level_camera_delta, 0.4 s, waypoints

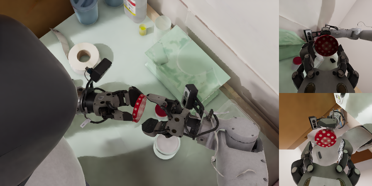R 17 885 234, -92 12 36, -12 81 -58, 91. L -8 887 243, 93 -32 -19, -35 -58 -74, 73. Camera 1105, 0 95 30, 100 0 0

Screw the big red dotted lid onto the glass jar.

R488501505500499500459 L500500500500500500460
